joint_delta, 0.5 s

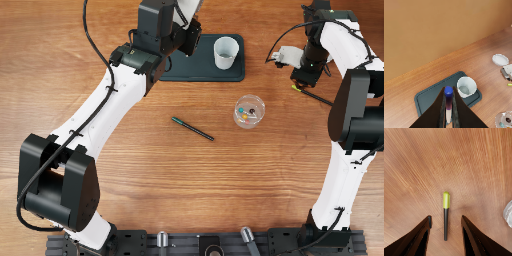R joints -3 129 103 -65 5 -64, 427 -280 51, -4 -8 -100, 88 -47 0, 34. L joints -22 101 79 -6 8 6, 485 28 253, 75 -45 -48, -52 -85 -1, 9. Camera 8 36 881, 32 0 -95, -1 -100 0

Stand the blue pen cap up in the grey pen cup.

R495526450571496500499 L411699748454409444491
